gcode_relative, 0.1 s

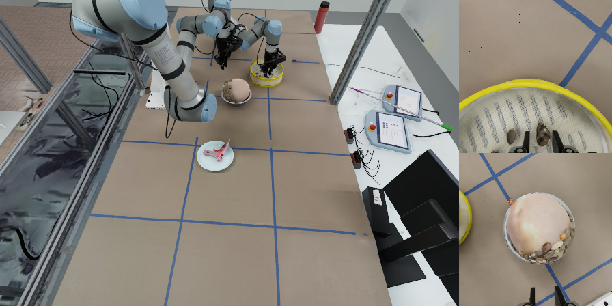R 322 8 211, 0 0 -100, -51 -86 0, 27. L 592 171 50, 0 0 -100, -82 -57 0, 31. Camera 422 -1139 995, -3 58 -82, 100 6 0

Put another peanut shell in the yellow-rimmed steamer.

T1 G91 G1 X0.0 Y0.0 Z0.0 A0.0 B0.0 C0.0 S27.6
T2 G91 G1 X0.0 Y0.0 Z-0.8 A0.0 B0.0 C0.0 S31.5
